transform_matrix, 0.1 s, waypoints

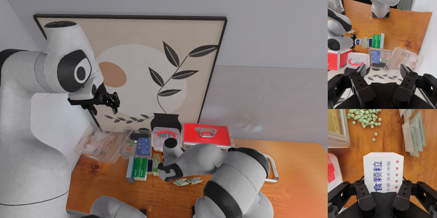R 299 -22 98, 0 0 -100, -98 20 0, 51. L 322 251 681, 1 0 -100, 0 100 0, 72. Camera -76 32 1139, 65 -3 -76, -6 -100 -1
right matrix: -0.205 -0.979 -0.004 0.299 -0.979 0.205 -0.003 -0.022 0.004 0.003 -1.000 0.098; gripper: 0.051
left matrix: -1.000 -0.002 0.014 0.322 -0.002 1.000 -0.003 0.251 -0.014 -0.003 -1.000 0.681; gripper: 0.072

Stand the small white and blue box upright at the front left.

right matrix: -0.205 -0.979 -0.005 0.249 -0.979 0.205 -0.004 -0.019 0.004 0.004 -1.000 0.108
left matrix: -1.000 0.001 0.013 0.321 0.001 1.000 -0.004 0.251 -0.013 -0.004 -1.000 0.681
